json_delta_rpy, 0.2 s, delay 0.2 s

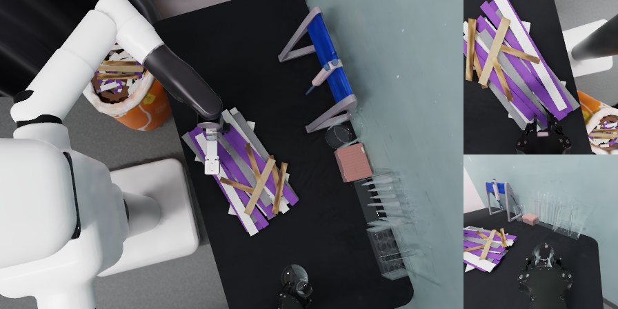R 488 -333 139, 78 57 -26, 59 -81 0, 39. L 365 188 81, 5 -1 -100, -97 24 -5, 25. Camera 347 -67 1154, 4 16 -99, 97 -24 0

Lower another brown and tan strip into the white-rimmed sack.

{"right": {"grip": 0.00}, "left": {"position": {"x": 16.4, "y": -26.2, "z": -1.5}, "rotation": {"roll": -0.1, "pitch": -0.3, "yaw": 4.9}, "grip": 0.36}}
